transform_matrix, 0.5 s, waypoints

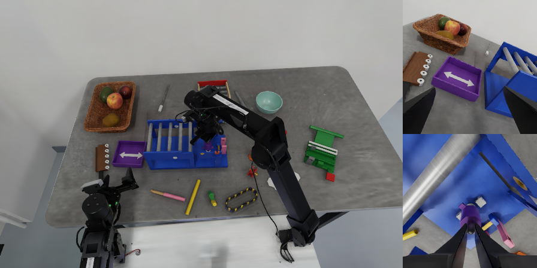R 364 -33 90, -1 -1 -100, 67 -74 0, 9. L 236 294 116, 96 -4 -28, 6 -93 36, 87. Camera -134 23 865, 57 -4 -82, -8 -100 -1
right matrix: 0.740 0.672 -0.015 0.364 0.672 -0.741 -0.014 -0.033 -0.020 0.000 -1.000 0.090; gripper: 0.009
left matrix: 0.274 0.063 0.960 0.236 0.362 -0.931 -0.042 0.294 0.891 0.359 -0.277 0.116; gripper: 0.087

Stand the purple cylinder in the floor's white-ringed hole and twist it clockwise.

right matrix: 0.741 0.672 0.001 0.364 0.672 -0.741 0.005 -0.036 0.004 -0.003 -1.000 0.083; gripper: 0.000
